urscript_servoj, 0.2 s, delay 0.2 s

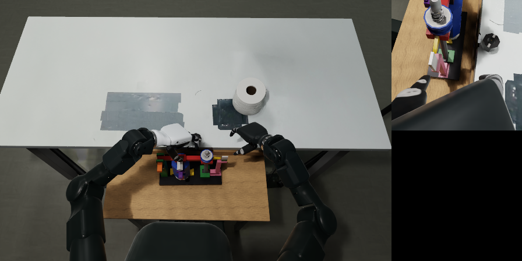R joints -53 -40 30 7 -24 1 47, 517 -157 149, -9 59 -80, 98 18 2, 66, tips -15 69 196, -8 146 189, -19 101 133, -40 110 125, -61 122 120. L joints -66 30 -39 0 13 15 -54, 450 2 203, -52 -54 -67, 70 -72 4, 60, tips 62 77 160, 54 168 157, 50 112 118, 72 114 107, 94 120 97. Camera 77 -37 1145, 44 2 -90, 5 -100 0
servoj([-0.9270, -0.7019, 0.5157, 0.1282, -0.4144, 0.0217, 0.8273]) # right
rq_move(83) # right
set_thumb([-0.015, 0.069, 0.196]) # right
set_index([-0.008, 0.146, 0.189]) # right
set_middle([-0.019, 0.101, 0.133]) # right
set_ring([-0.040, 0.110, 0.125]) # right
set_little([-0.061, 0.122, 0.120]) # right
servoj([-1.1508, 0.5236, -0.6756, -0.0065, 0.2291, 0.2698, -0.9488]) # left
rq_move(103) # left
set_thumb([0.062, 0.077, 0.160]) # left
set_index([0.054, 0.168, 0.157]) # left
set_middle([0.050, 0.112, 0.118]) # left
set_ring([0.072, 0.114, 0.107]) # left
set_little([0.094, 0.120, 0.097]) # left

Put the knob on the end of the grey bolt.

servoj([-1.0107, -0.5625, 0.5858, 0.2903, -0.4920, -0.0295, 0.7580]) # right
rq_move(69) # right
servoj([-1.0068, 0.6632, -0.5786, -0.1724, 0.1733, 0.3465, -0.9396]) # left
rq_move(89) # left
